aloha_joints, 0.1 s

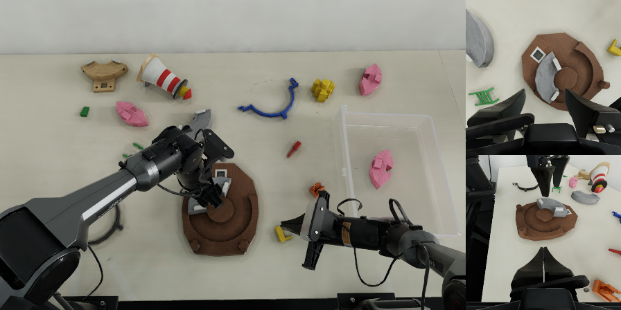R joints 2 84 -13 -91 -49 31, 185 -132 78, 24 75 -62, 95 -31 0, 0. L joints -40 104 -72 -1 56 10, 273 61 95, 6 -6 -100, -76 -65 0, 70. Camera 9 -10 834, 42 -1 -91, -1 -100 0
[-0.696, 1.821, -1.249, -0.013, 0.981, 0.167, 0.71, 0.036, 1.472, -0.233, -1.584, -0.861, 0.534, 0.00]

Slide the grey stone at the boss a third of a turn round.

[-0.696, 1.821, -1.249, -0.013, 0.981, 0.167, 0.70, 0.163, 1.543, -0.264, -1.431, -0.824, 0.473, 0.00]
